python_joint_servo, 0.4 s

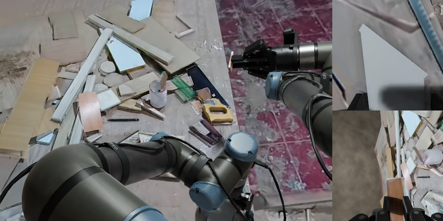R joints -95 -117 -96 -32 161 27, 658 -211 297, 25 92 -31, -8 -29 -95, 21. L joints -129 -112 -112 -47 91 -13, 334 -172 20, 1 -1 -100, -44 -90 0, 87. Camera -113 3 990, 64 -1 -77, -1 -100 0
right.servo_j([-1.660, -2.040, -1.680, -0.553, 2.813, 0.471])
right.gripper.move(0.021)
left.servo_j([-2.255, -1.959, -1.957, -0.818, 1.582, -0.233])
left.gripper.move(0.087)

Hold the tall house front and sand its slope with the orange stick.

right.gripper.move(0.000)
left.servo_j([-2.253, -1.980, -1.965, -0.792, 1.581, -0.231])
left.gripper.move(0.084)
